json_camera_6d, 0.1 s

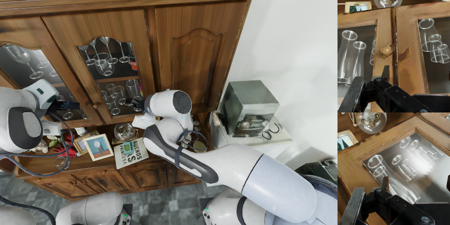R -155 -27 721, -57 1 82, -79 -28 -55, 88. L -440 -26 652, -3 -1 100, -100 1 -3, 88. Camera 1069, -3 -66 -75
{"right": {"position": [-0.155, -0.027, 0.721], "rotation": [-0.223, 0.960, -0.167, -0.787, -0.279, -0.550], "gripper": 0.088}, "left": {"position": [-0.440, -0.026, 0.652], "rotation": [0.006, 1.000, 0.014, -1.000, 0.006, -0.031], "gripper": 0.088}}

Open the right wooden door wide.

{"right": {"position": [-0.110, -0.037, 0.729], "rotation": [-0.204, 0.972, -0.113, -0.844, -0.233, -0.483], "gripper": 0.088}, "left": {"position": [-0.404, -0.012, 0.672], "rotation": [0.039, 0.999, 0.036, -0.999, 0.039, 0.005], "gripper": 0.088}}
